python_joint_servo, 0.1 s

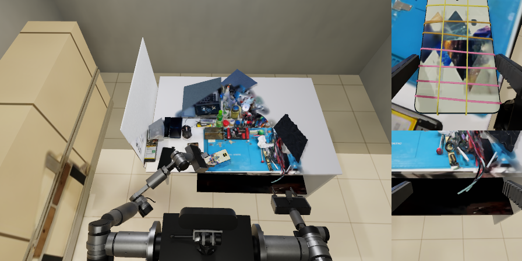R joints 65 -70 -68 -139 28 64 1, 318 -408 132, 80 -2 -61, -1 -100 3, 92. L joints -119 -101 138 -75 -25 63 17, 517 -32 47, 28 -60 -75, -91 -41 -1, 76. Camera -92 19 1346, 53 3 -84, 3 -100 -1
right.servo_j([1.130, -1.218, -1.182, -2.418, 0.486, 1.124, 0.022])
right.gripper.move(0.092)
left.servo_j([-2.074, -1.767, 2.400, -1.314, -0.442, 1.101, 0.294])
left.gripper.move(0.076)

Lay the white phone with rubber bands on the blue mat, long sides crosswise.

left.servo_j([-2.136, -1.790, 2.391, -1.215, -0.532, 1.083, 0.397])
left.gripper.move(0.035)
